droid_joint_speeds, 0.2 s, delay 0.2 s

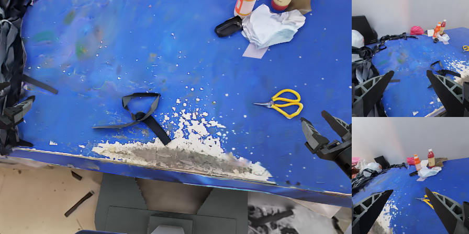R joints -113 -75 133 -107 17 34 64, 367 -344 242, 82 47 -33, 36 -87 -34, 82. L joints 105 -74 -141 -114 15 36 -82, 357 404 265, 76 -30 -58, -38 -92 -1, 82. Camera 121 -17 902, 31 3 -95, 10 -100 0

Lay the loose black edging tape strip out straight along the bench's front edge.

[0.53, 0.21, -0.96, 0.59, 0.83, 0.30, -0.78, 0.00, 0.00, 0.00, 0.00, 0.00, 0.00, 0.00, 0.00, 0.00]
